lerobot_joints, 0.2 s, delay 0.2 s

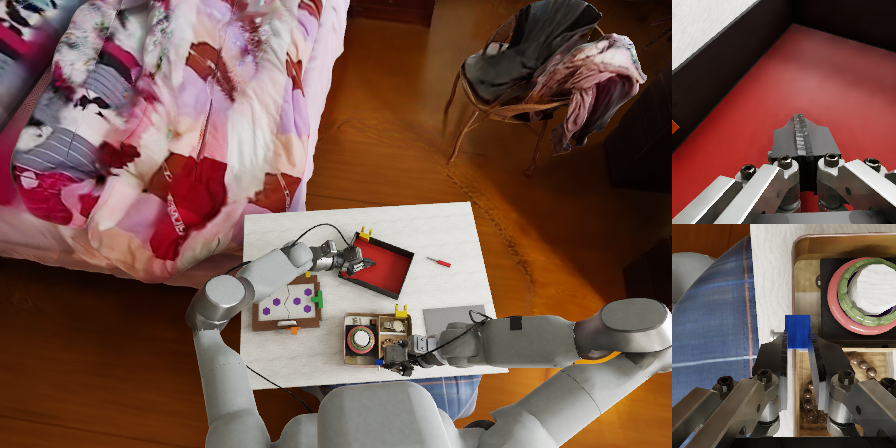R joints 51 31 -127 133 57 -17 -5, 231 -84 124, 5 50 -87, 100 -10 0, 16. L joints -12 -73 95 -55 -76 -14 32, 557 -99 42, 10 -80 -59, -99 -12 -1, 0. Camera 49 49 1391, 44 -2 -90, -6 -100 -1
{"right_j1.pos": 50.7, "right_j2.pos": 31.2, "right_j3.pos": -126.7, "right_j4.pos": 133.4, "right_j5.pos": 57.1, "right_j6.pos": -17.3, "right_j7.pos": -4.7, "right_grip.pos": 16, "left_j1.pos": -12.2, "left_j2.pos": -73.3, "left_j3.pos": 94.9, "left_j4.pos": -55.2, "left_j5.pos": -75.5, "left_j6.pos": -14.3, "left_j7.pos": 32.1, "left_grip.pos": 0}

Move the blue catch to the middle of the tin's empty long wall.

{"right_j1.pos": 47.6, "right_j2.pos": 32.3, "right_j3.pos": -126.2, "right_j4.pos": 132.2, "right_j5.pos": 56.4, "right_j6.pos": -16.1, "right_j7.pos": -2.9, "right_grip.pos": 11, "left_j1.pos": -11.8, "left_j2.pos": -73.2, "left_j3.pos": 95.7, "left_j4.pos": -55.5, "left_j5.pos": -75.1, "left_j6.pos": -13.7, "left_j7.pos": 31.7, "left_grip.pos": 0}
